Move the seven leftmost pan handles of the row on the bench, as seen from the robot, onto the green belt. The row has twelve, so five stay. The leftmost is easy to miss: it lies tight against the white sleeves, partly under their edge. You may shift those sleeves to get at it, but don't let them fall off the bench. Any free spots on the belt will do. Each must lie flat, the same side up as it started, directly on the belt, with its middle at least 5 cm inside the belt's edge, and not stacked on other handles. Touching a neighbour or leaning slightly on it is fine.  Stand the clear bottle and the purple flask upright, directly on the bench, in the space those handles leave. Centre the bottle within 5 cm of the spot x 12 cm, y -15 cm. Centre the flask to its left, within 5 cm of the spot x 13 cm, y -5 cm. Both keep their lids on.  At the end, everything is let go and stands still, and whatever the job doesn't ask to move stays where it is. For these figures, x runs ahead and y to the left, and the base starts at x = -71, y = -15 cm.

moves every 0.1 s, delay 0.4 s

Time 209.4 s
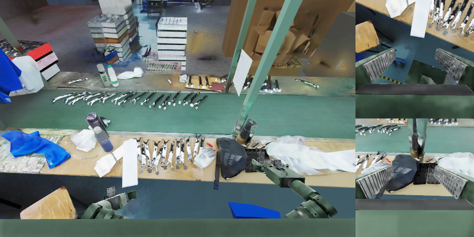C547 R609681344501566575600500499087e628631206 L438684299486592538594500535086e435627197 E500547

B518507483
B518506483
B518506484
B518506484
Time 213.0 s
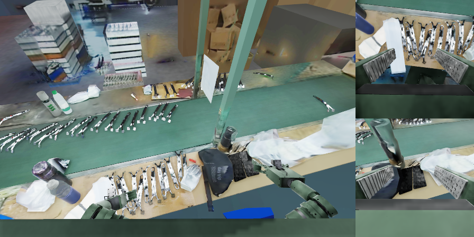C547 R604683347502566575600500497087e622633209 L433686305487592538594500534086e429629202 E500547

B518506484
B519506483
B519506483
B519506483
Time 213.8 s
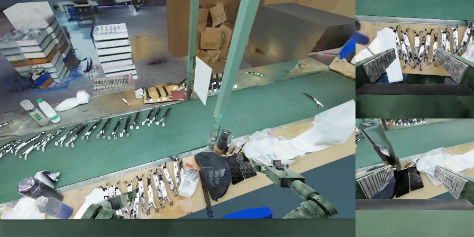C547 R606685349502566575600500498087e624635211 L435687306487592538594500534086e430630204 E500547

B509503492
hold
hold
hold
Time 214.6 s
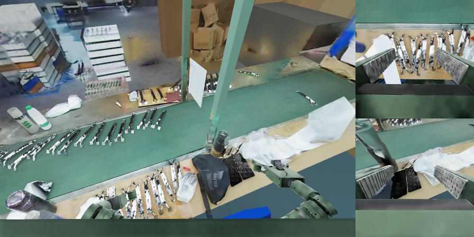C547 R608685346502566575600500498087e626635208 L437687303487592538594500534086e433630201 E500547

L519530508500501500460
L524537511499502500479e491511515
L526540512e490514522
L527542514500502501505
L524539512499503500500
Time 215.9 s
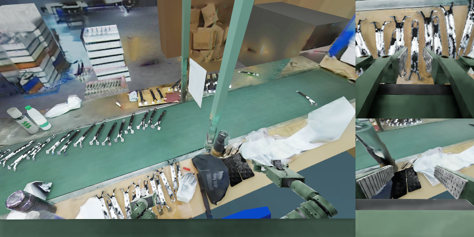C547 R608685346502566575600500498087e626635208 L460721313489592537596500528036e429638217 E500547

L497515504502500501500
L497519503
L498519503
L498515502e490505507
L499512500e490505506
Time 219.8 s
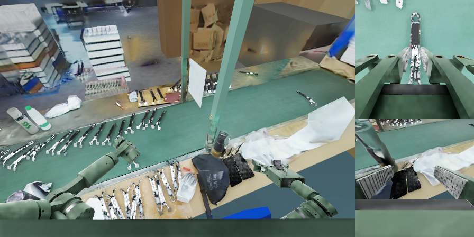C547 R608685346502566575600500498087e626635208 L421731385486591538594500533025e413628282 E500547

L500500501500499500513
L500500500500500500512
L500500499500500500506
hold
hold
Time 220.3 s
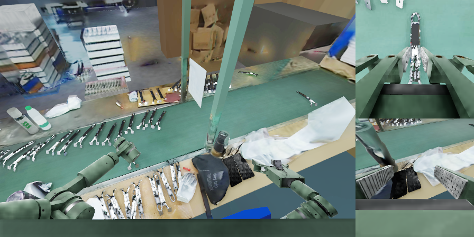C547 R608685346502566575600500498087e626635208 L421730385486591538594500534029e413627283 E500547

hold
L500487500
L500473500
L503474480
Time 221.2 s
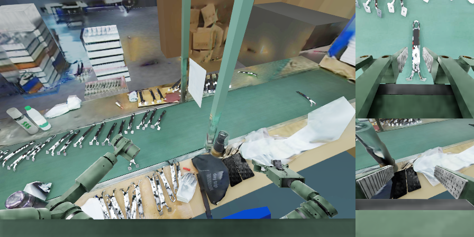C547 R608685346502566575600500498087e626635208 L422718378485590540594500534036e414634269 E500547

L506507439505500501500
L505506437505500502500
L505505442505500502500
L505506447504500502500
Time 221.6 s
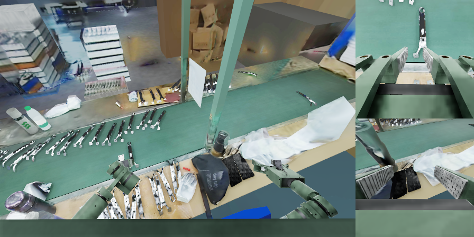C547 R608685346502566575600500498087e626635208 L424718353482585550594500534036e413642239 E500547

L504505458503500502500
L503504469
L501502484
L500501496
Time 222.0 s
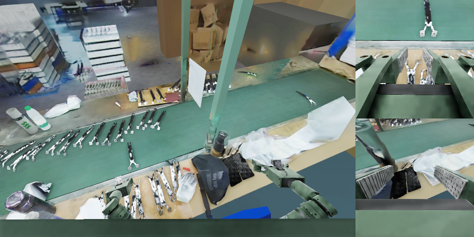C547 R608685346502566575600500498087e626635208 L426720329479580557594500534036e411641215 E500547

hold
hold
L501508500
L501516499
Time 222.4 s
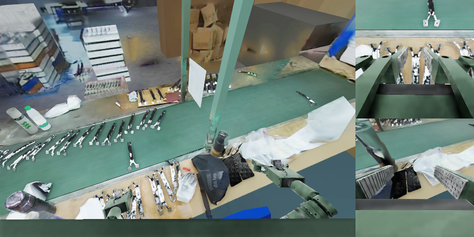C547 R608685346502566575600500498087e626635208 L426720321479579558594500534036e409639206 E500547

L500519500
L500519500
L500515500
L499512500
L499506501
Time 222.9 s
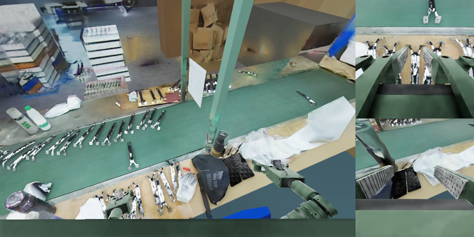C547 R608685346502566575600500498087e626635208 L427725321479579558594500534036e409639207 E500547

hold
hold
hold
L500500500501500500463
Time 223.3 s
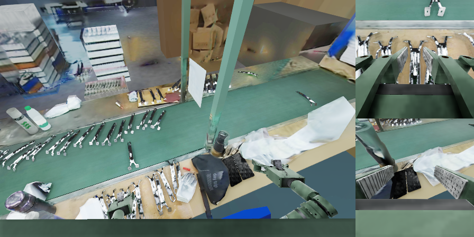C547 R608685346502566575600500498087e626635208 L427731321479579558594500534036e408640209 E500547

L500500500501500500463
L500501499500500500474
L500501499500500500474
L500500499500500500474
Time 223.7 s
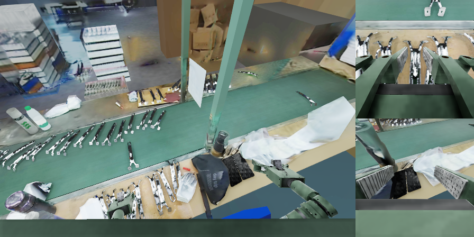C547 R608685346502566575600500498087e626635208 L427731321479578558594500534027e408640209 E500547

L495493497
L489487496
L491475500
L495464503
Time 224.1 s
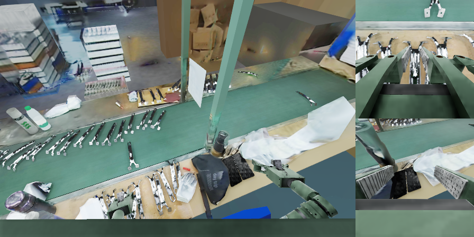C547 R608685346502566575600500498087e626635208 L427731321479578559594500534026e408640208 E500547

L484472522
L472484540
L466489549
L464495550
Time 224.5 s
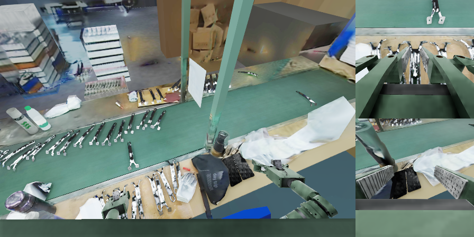C547 R608685346502566575600500498087e626635208 L423720321479578558594500534026e406640208 E500547

L464497550
L464498550
L463498550
L465498549
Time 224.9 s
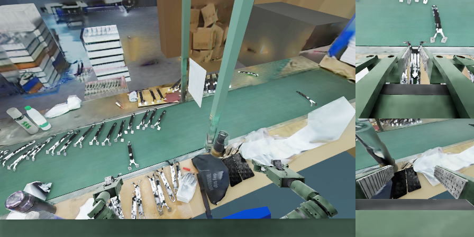C547 R608685346502566575600500498087e626635208 L412716337479579558594500534026e402642216 E500547

L464498550
L464498550
L464504549
L465510547
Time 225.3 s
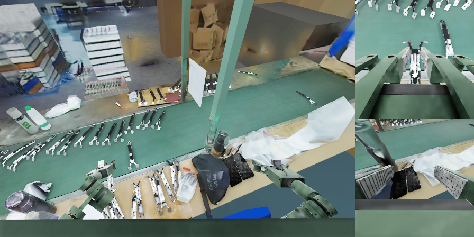C547 R608685346502566575600500498087e626635208 L396716358479579558594500534026e394644234 E500547

L475520534
L484527521
L493523509
L498515503
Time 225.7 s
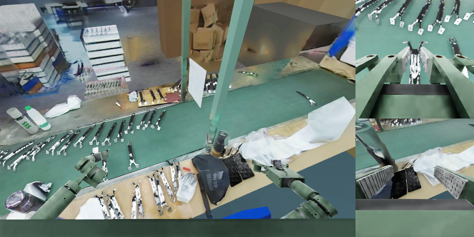C547 R608685346501566575600500498087e626635208 L379719381479579558594500534026e387641254 E500547

L500508500
hold
hold
hold
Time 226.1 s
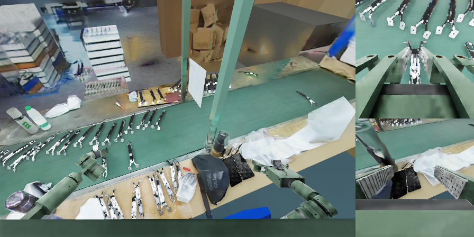C547 R608685346501566575600500498087e626635208 L375729386479578558594500534026e386638263 E500547

L500500501500500500514
L500500500500500500513
L500500500500500500512
L500500500500501500505
hold
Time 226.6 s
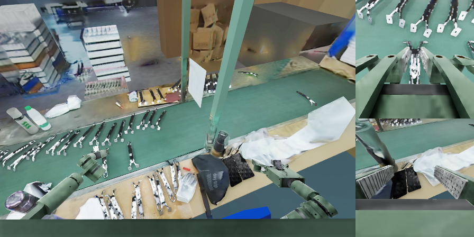C547 R608685346502566575600500498087e626635208 L375729386479579558594500534026e387638263 E500547

hold
hold
L501487500
L501473500
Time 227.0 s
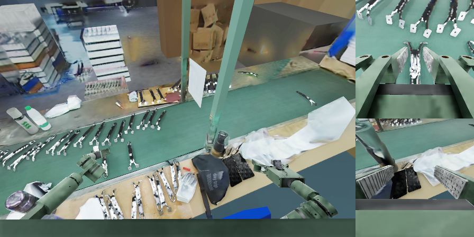C547 R608685346502566575600500498087e626635208 L375729386479578558594500534036e386638263 E500547

L512473484
L522476468
L531489457496502499500
L535499453492504498500
L535503452493503498500
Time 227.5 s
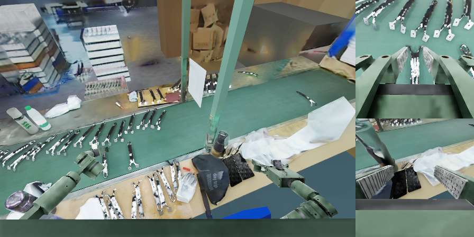C547 R608685346502566575600500498087e626635208 L377720384479578559594500533036e386639258 E500547

L535503452495503498500
L535504452495503498500
L535504451494503498500
L534504452495503499500
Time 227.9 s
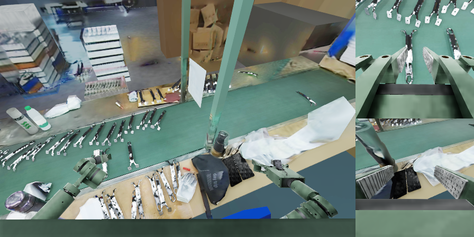C547 R608685346502566575600500498087e626635208 L391717364483583553595501530036e389643245 E500547

L535504452495502499500e519500468
L536504451494502498500
L536503452495503498500
L535504452495503499500
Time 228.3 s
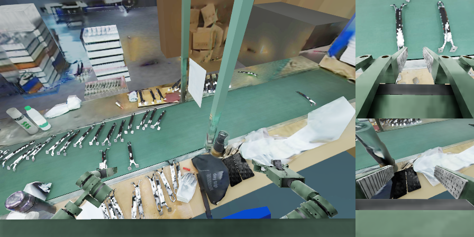C547 R608685346502566575600500498087e626635208 L406719343487587547597501525036e394644231 E500547

L535504451495502499500
L535503451495502498500
L535503451495503498500
L532503455495503499500
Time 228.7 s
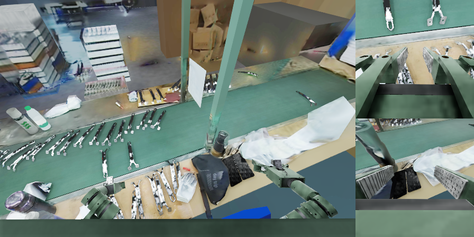C547 R608685346502566575600500498087e626635208 L421720323490591540598501521036e401643218 E500547

L530503458495502499500
L524503467496501499500
L518502475497501499500
L509501487
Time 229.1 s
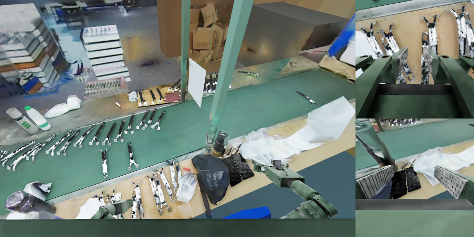C547 R608685346502566575600500498087e626635208 L436721302493594534598501517036e406640207 E500547

L502501497
hold
Le503498497
Le503498496
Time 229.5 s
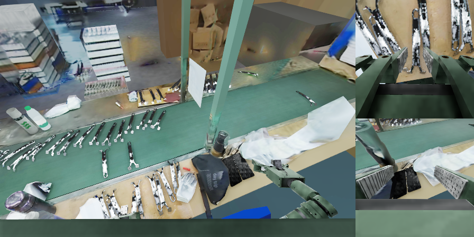C547 R608685346502566575600500498087e626635208 L444722292495595530599500516036e409638202 E500547

hold
hold
hold
L500508498
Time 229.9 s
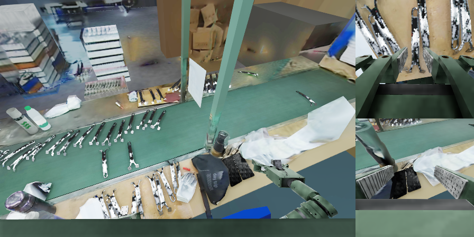C547 R608685346502566575600500498087e626635208 L444722292495595530599500516036e410637201 E500547

L501515497
L500519497
L500520498500499500500
L499515499
L499511500
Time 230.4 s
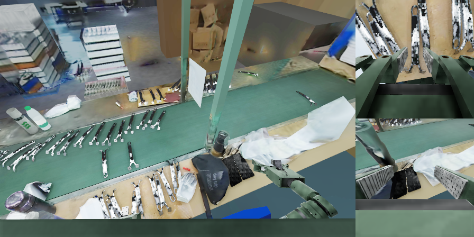C547 R608685346502566575600500498087e626635208 L444725291495595530599500516036e409637201 E500547

L500506500
hold
hold
hold
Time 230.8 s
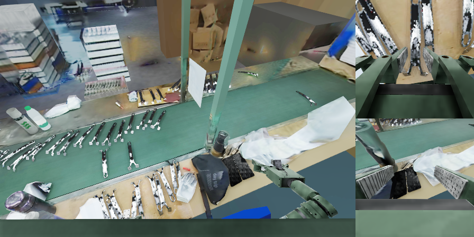C547 R608685346502566575600500498087e626635208 L444731291495595530599500517036e409638202 E500547

L500500500500500500463
L500500500500500500463
L500500500500500500475
L500500500500500500475
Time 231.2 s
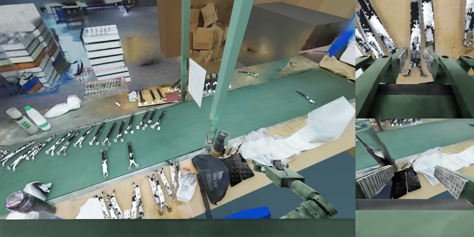C547 R608685346502566575600500498087e626635208 L444732291495595530599500517036e408638202 E500547

L500500500500500500475
L494493499
L488486498
L491474502
L495464506
L485473528500498500490
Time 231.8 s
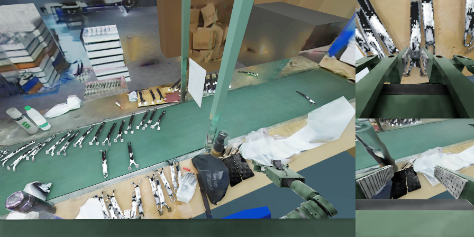C547 R608685346502566575600500498087e626635208 L443731291495595530599500517026e408638202 E500547

L475484548
L470490557501496500490
L470496557501495500490
L469498557501496500490
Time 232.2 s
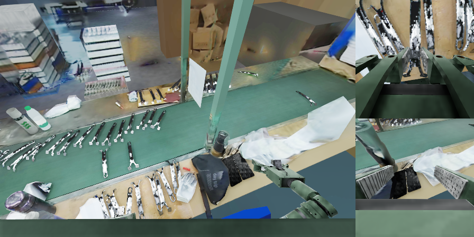C547 R608685346501566575600500498087e626635208 L437719295494596529598501518026e408638205 E500547

L469498558501496500490
L469498557501496500490
L468498557501496500490
L468499558501496500490
